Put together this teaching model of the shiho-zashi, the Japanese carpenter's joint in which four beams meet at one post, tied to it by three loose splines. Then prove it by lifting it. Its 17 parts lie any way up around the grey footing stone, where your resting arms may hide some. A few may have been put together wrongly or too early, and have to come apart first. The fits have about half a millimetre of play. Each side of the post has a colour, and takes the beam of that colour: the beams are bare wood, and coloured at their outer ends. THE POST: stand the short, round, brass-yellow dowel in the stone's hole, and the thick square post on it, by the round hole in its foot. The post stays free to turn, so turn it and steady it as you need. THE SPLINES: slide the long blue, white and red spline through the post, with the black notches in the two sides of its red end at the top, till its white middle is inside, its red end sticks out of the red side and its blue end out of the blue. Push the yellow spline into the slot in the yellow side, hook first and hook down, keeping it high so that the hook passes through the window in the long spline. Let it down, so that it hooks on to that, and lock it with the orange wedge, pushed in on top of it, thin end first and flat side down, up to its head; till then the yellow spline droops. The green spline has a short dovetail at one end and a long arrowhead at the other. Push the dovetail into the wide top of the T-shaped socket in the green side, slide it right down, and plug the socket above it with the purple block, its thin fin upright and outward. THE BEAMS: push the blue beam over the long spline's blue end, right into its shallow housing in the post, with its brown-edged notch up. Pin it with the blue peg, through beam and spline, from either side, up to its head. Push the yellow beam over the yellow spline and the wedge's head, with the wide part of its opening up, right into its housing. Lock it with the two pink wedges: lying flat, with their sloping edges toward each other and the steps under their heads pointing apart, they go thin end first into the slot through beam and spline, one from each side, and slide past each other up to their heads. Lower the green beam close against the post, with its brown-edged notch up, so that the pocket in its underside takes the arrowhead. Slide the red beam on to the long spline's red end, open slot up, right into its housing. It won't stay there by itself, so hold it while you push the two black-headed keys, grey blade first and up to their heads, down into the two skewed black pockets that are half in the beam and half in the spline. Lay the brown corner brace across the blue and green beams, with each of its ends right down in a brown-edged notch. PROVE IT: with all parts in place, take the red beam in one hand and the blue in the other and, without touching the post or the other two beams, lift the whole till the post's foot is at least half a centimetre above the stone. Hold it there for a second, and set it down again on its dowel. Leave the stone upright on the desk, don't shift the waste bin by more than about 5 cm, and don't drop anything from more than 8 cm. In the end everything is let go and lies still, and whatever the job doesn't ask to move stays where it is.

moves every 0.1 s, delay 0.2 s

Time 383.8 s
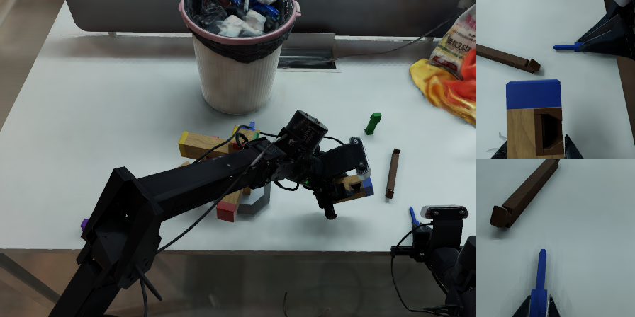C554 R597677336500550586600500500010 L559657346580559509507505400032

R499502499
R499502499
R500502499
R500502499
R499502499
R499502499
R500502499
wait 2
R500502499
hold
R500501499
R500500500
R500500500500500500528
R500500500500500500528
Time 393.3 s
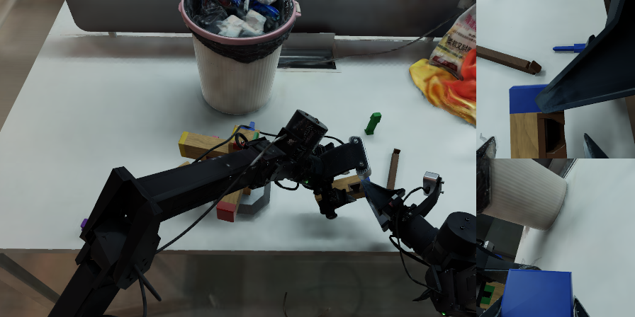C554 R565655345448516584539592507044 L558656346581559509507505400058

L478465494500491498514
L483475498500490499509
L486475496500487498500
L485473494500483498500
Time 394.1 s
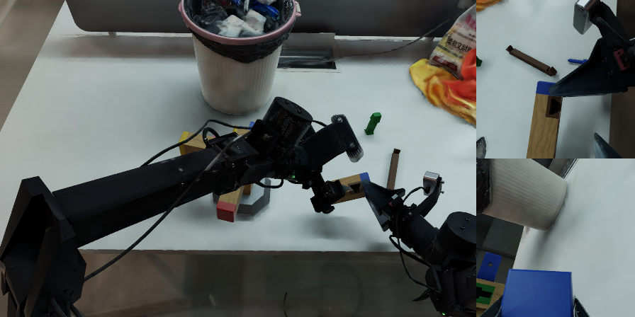C554 R565654346448515584539592508044 L546635342578556528530506405072

R487489525492492515490 L477474500501478496500
R485487527491491516490 L473483505500478497500
R485486527491491517490 L470489507499478497500
R486487526491492516490 L467493509500477497500
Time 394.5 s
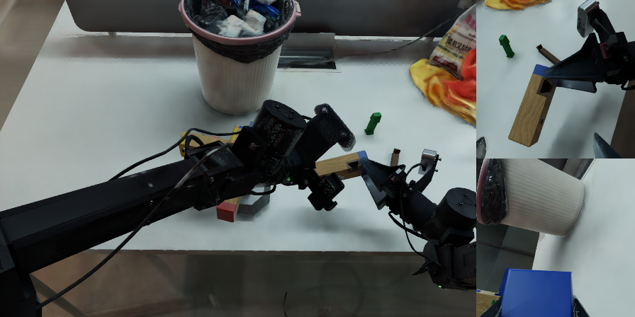C554 R563648356441509580526596508044 L539626341571553546552505415072

R487488524491492515490 L466495510500477497500
R488490520492493513490 L465499511500478497500
R490493517493494511490 L464502512500478497500
R494498509495496507490 L463503512501478497500
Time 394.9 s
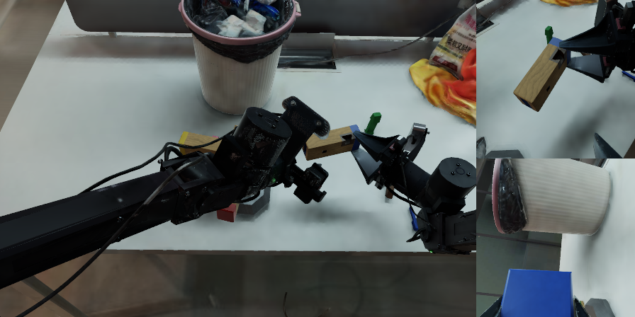C554 R559642366432502574508600504044 L527623343557551564573504431072

R497500503497498503490 L465503511501479497500
R498501499 L474502509501485498500
L479502507500487498500
L480502506500488498500
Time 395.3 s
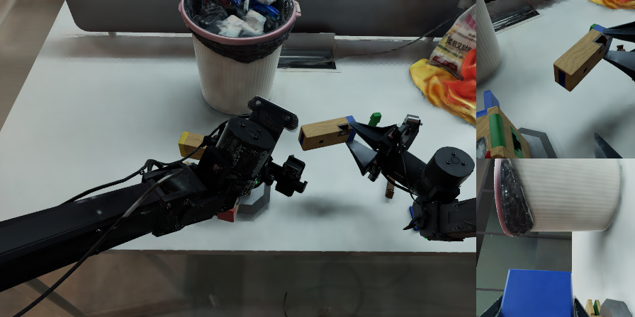C554 R557640370430500571500600500044 L515624346542550576587502451072

L481503506500489499500
L483503505500490500500
L487503504500493500500
L488503503500494500500
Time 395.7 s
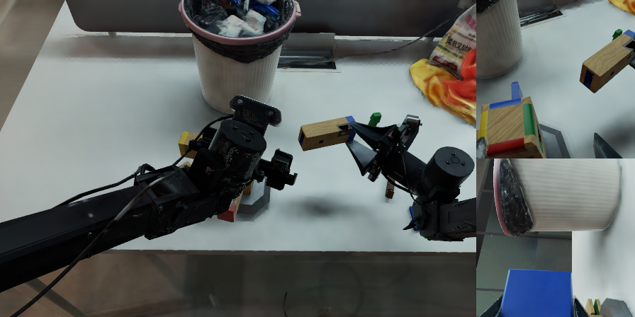C554 R557640370429500571500600500044 L509624348533549581592500462072

L489503503500494500500
L488502503500493500500
L488502503500493501500
L488503503500493501500
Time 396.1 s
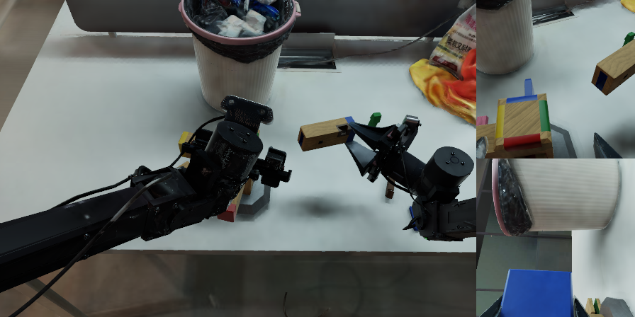C554 R557641370429501571500600499044 L506624349529548583594499467072

L491503502500495501500
L494503502500497501500
L495503502
L496503502
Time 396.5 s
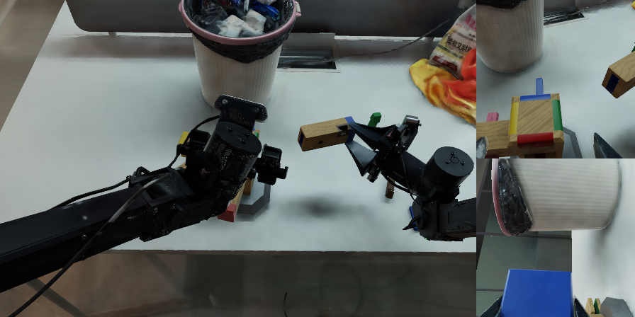C554 R557641370429501571500600499044 L504624349525548584596499472072

L496502501
L496502501
L497502501
L498502501
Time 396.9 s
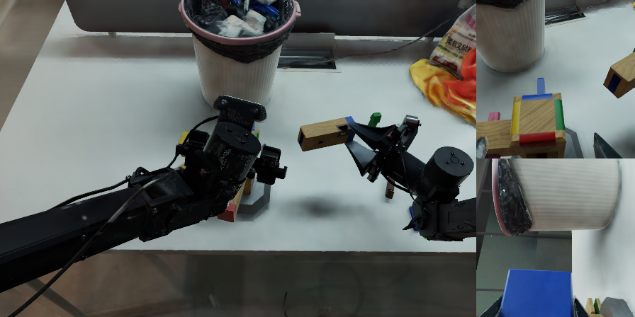C554 R557641370429501571500600499044 L503624349524548584596499473072

hold
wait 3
L502507507
L503513513
L503511511500500500500
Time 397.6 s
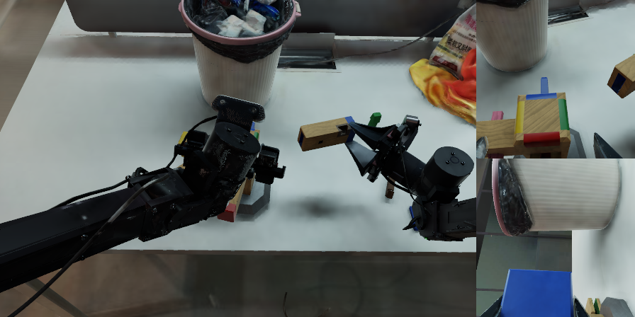C554 R557641370429501571500600499044 L503624350523548585596500474072

L505507509500500500500
L505506509
L505507510
L505504509
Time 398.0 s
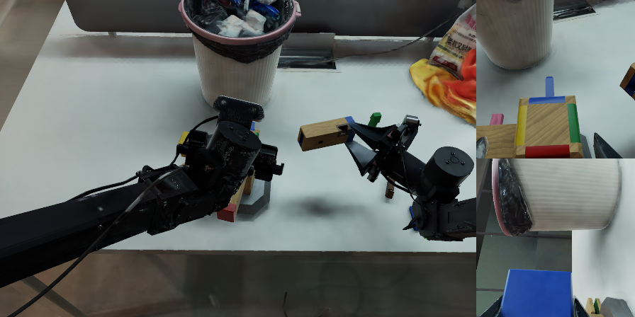C554 R557641370429501571500600499044 L503629354521549584597501476072

L505502507
L506502506
L506502506
L506503506
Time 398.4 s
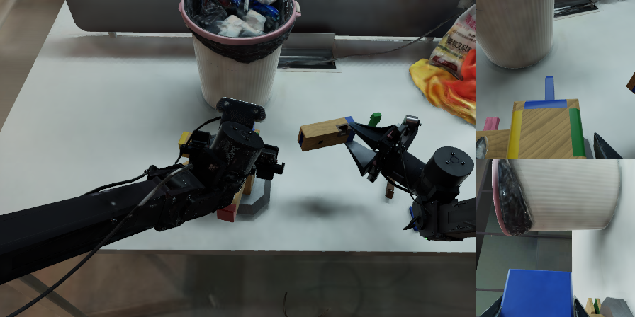C554 R557641370429501571500600499044 L503632356520550585597501476072

L505501505
L505499504
L505497502
L504497502
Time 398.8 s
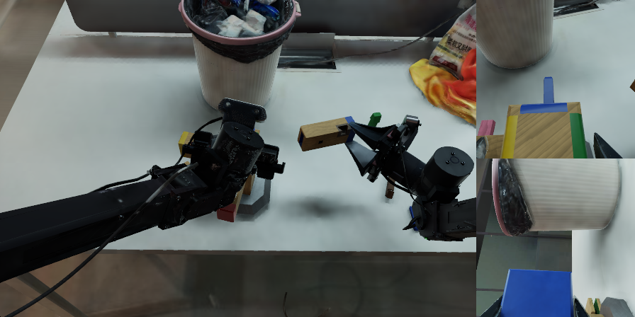C554 R557641370429501571500600499044 L504634358520550584597501476072

L504497501
L504497501500501499462
L503498501500501499462
L501500500500501500475
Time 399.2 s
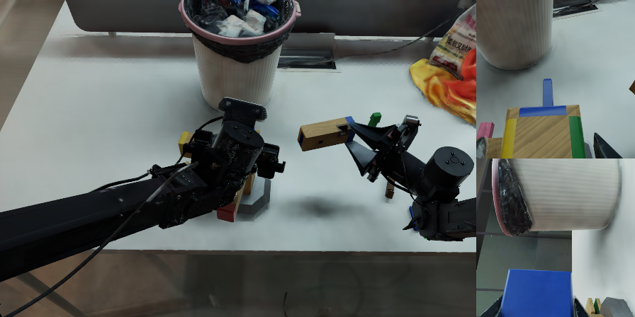C554 R557641370429501571500600499044 L504634358521549585597501476066

L500501500499500500487
L500501500499500500487
L500501499500500500487
hold
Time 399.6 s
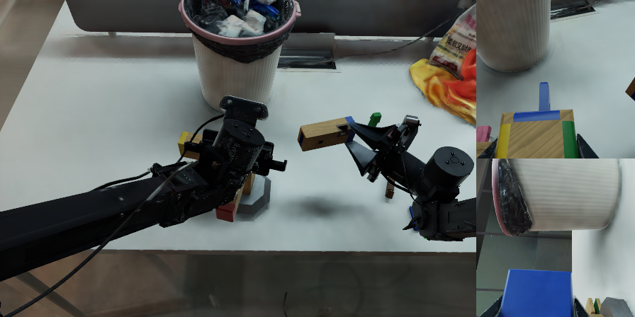C554 R557641370429501571500600499044 L505633358522549585597500475048

hold
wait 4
L500500500500503500490
L500500500500507500490
L502500500500513501490
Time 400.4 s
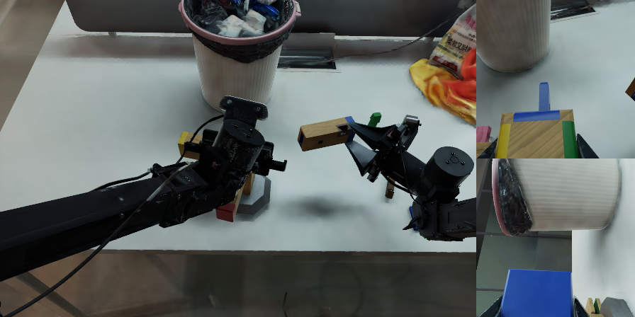C554 R557641370429501571500600499044 L505633358522549585597500475048

L502500501500516501490
L503500501500519501490
L504500500500520502490
L504501499500521502490
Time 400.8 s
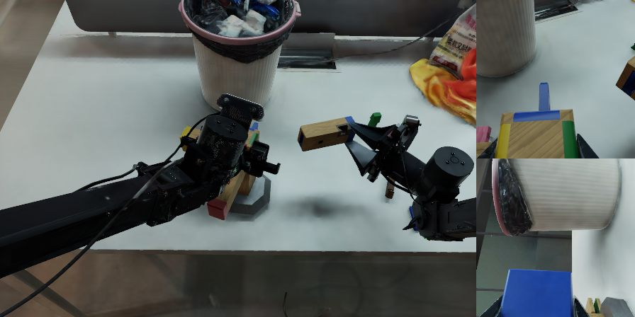C554 R557641370429501571500600499044 L505633358534549580592499461048

L503501499501521502490
L502501499501521502490
L503501498501521502490
L503501498501521502490
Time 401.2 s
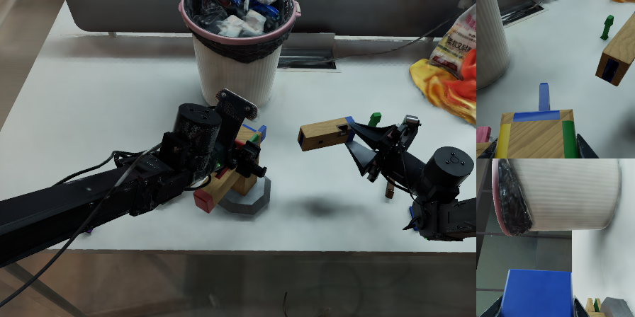C554 R557641370429501571500600499044 L505633359553549569580499440048

L503501498501521502490
L502501498501521502490
L502501498501521502490
L502501498501521502490
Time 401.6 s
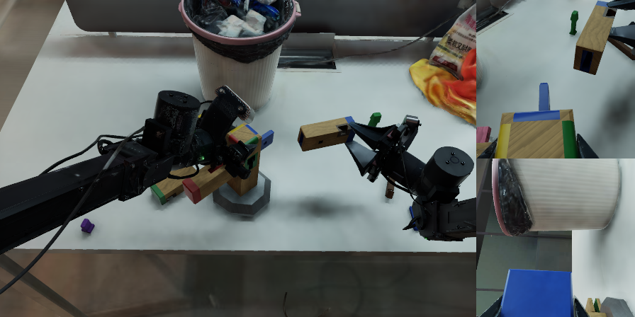C554 R557641370429501571500600499044 L506633358568549554562499422048

L502501498501520502490
R495506499 L502501498501516502490
R491510498 L501501498501511502490
R490512498 L501501498501508501490
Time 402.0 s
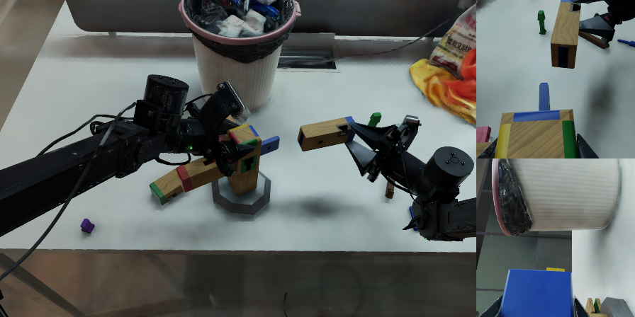C554 R557641370429501571500600499044 L506633358579549536542499409048

R493511499 L500501499501506501490
R497507500 L500501500500504501490
R496503500 L500501500500504501490
R495502500 L500501500500504501490
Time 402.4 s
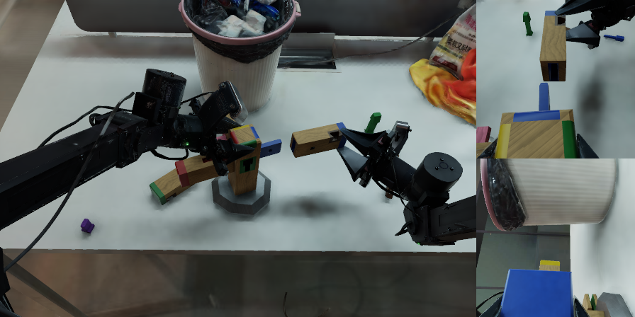C554 R553644368428501570500600498044 L506633358582549529534500406048

R493502499 L500501499500504501490
R493502499 L500501499501504501490
R494501499 L500501500500503501490
R497500500
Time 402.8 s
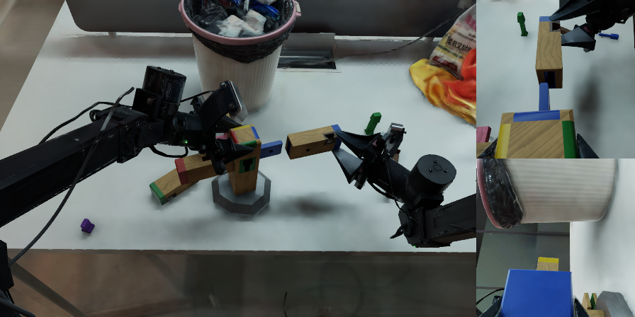C554 R551645368428501570499600498044 L506633358583549526530500405048

hold
R502498501
R501499501
hold
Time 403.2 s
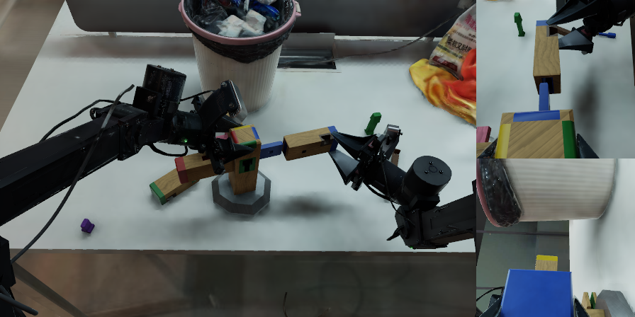C554 R549646368429501570500600498044 L506633358583549524528500404048

hold
hold
hold
R498500501
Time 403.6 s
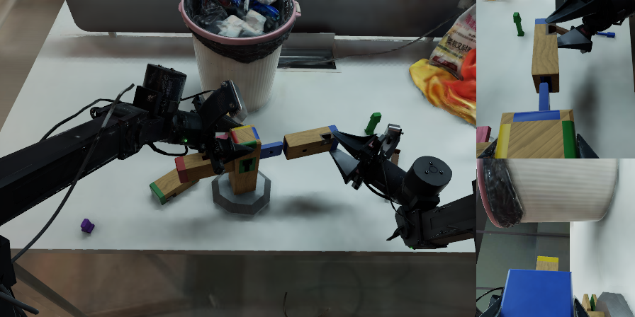C554 R549645368429501570500600499044 L506633358583550524527500404048

R496499502499499500490
R496499502
R498500501
hold
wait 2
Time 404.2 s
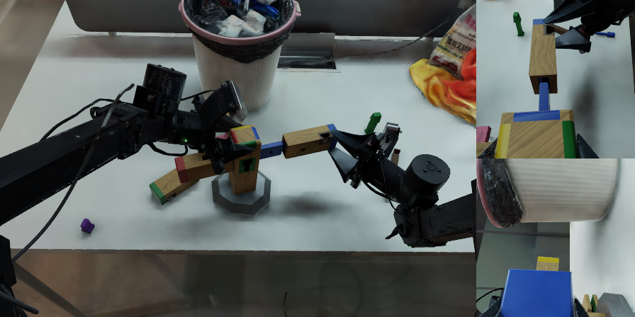C554 R549645368429501570500600499044 L506633358583550524527500404048

hold
hold
hold
hold
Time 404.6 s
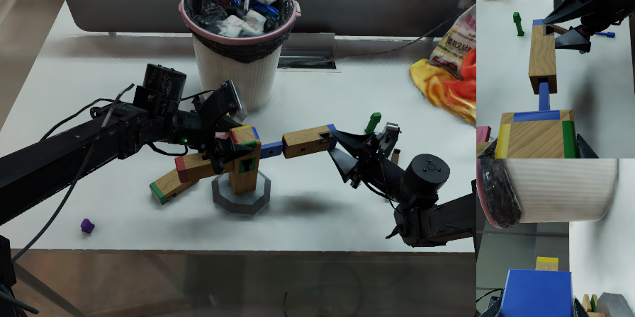C554 R549645368429501570500600498044 L506633358583550524527500404048

hold
R498501499
R496501499499499501490
R495501498
R496501498
R496501498
R496501498
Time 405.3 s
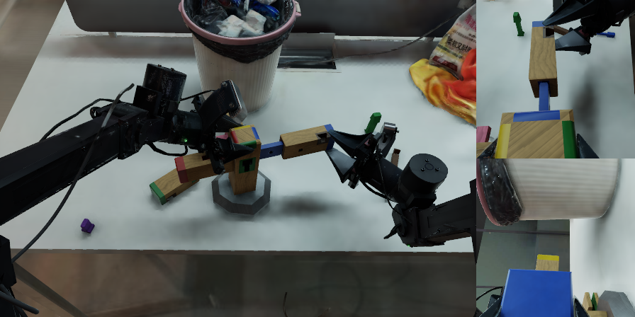C554 R547645368428501569500600498044 L506633358583550524527500404048

R498500499
hold
hold
hold
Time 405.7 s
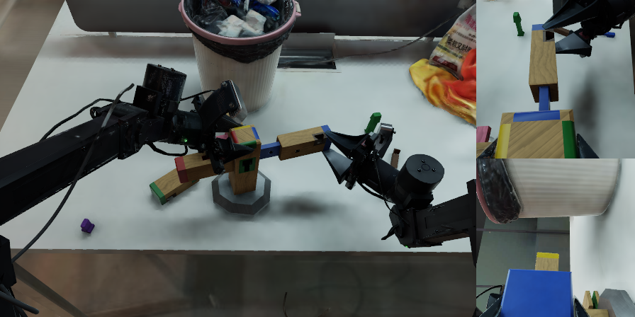C554 R546645368428501569500600498044 L506633358583550524527500404048

R495500498
R490500496
R486500495
R486500495
R486500495
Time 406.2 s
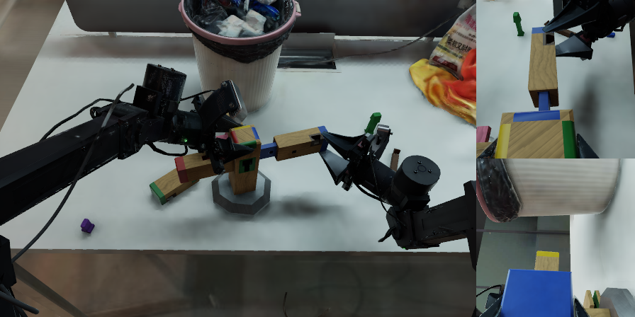C554 R543645367428501569499600497044 L506633358583550524527500404048

R486500495
R491500497
R492500497
R492500497
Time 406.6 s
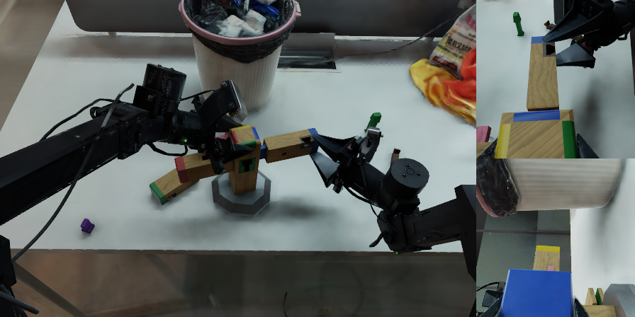C554 R539645366428501570499600497044 L506633358583550524527500404048

R490500496
R494500497
R494500498
R493500497
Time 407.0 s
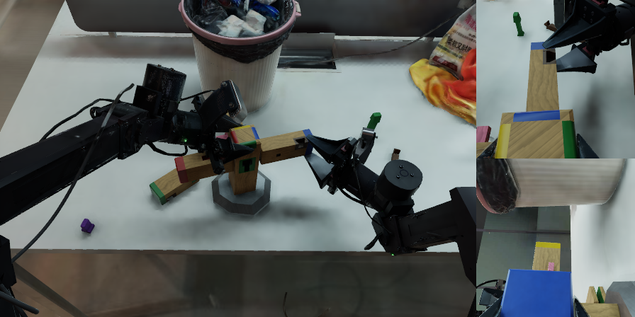C554 R536645365428501570499600497044 L506633358583550524527500404048

R494500497
R495500498
R495500498
R496500498
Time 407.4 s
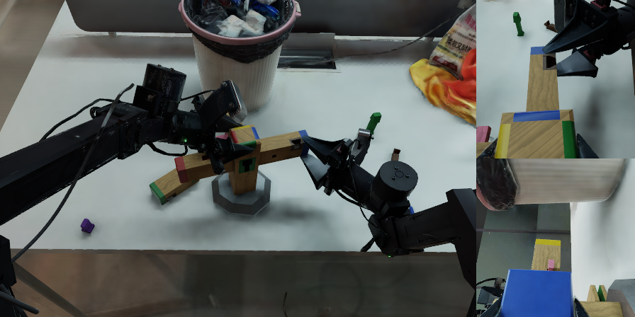C554 R534645364428502570499600497044 L506633358583550524527500404048

R497500498
R497500499
R497500499
R497500499
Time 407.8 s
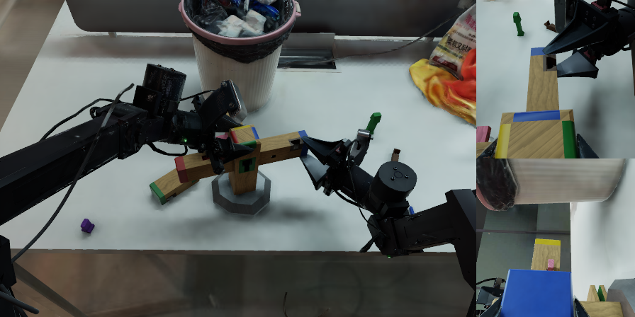C554 R534645364429502570499600497044 L506633358583550524527500404048

R497500499
R497500499
R497500499
R498500499
R498500499
R498500499
R498500499
R498500499
R498500499
R498500499
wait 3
R498500499
R497499499
R496499499500500499490
R496499498
R496500498
R496500498
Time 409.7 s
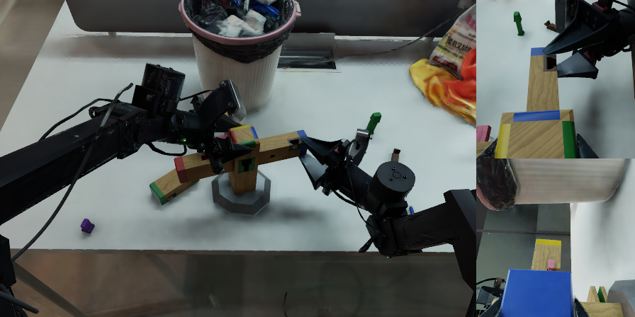C554 R533645364429501571500600498044 L506633358583550524528500404048

R496500497
R497500497
R497500497
R497500497
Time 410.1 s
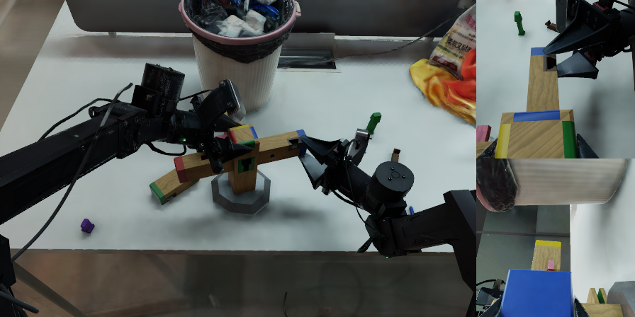C554 R533645364430502571500600498044 L506633358583550524528500404048

R497500497
R497500497
R497500497
R497500497
R497500497
R497500497
R497500497
R499500499
R502501500500501500490
R501501500500501500528
R501500500500501500528
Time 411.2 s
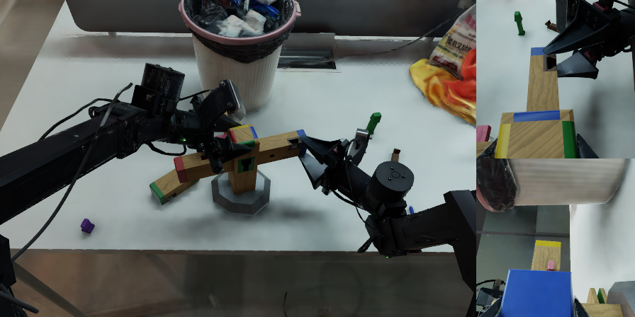C554 R533645364430502571500600498044 L506633358583550524528500404048

R505501502499502500520
R514503507499505500500
R515503508499506500500
R514503508499506500500
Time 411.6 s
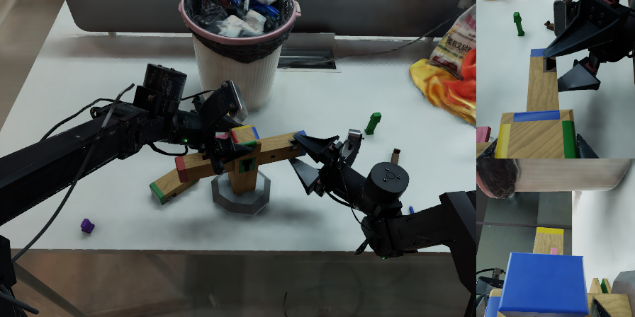C554 R529645362426501568500600499070 L506633358583550524527501404048

R510503506498505500500
R506503503499503500500
R504503502
R513501491
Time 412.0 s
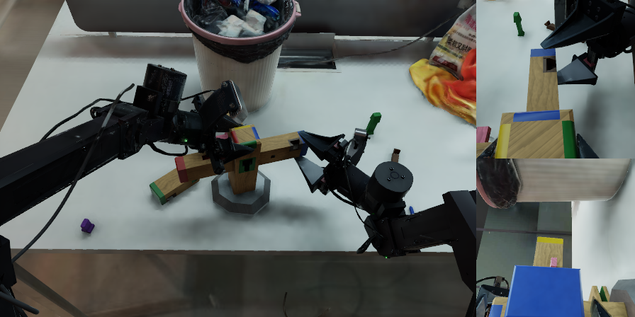C554 R532645364429501570500600499070 L506633358583550524527501404048

R523501481
R528492478
R524485481
R519486483
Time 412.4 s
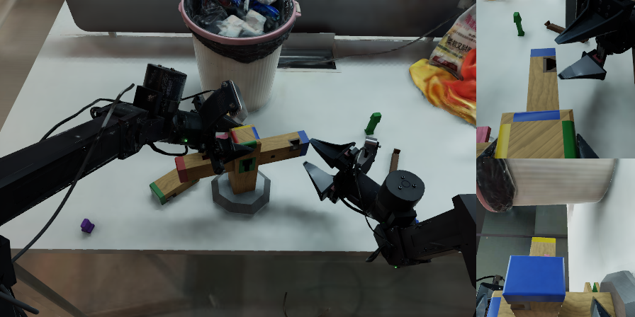C554 R538646360431503572500600496070 L506633358583550524527501404048

R514491487
R512493489 L500500499500499499490
R510493491 L500500499500497499490
R508495492 L500500499500496500490
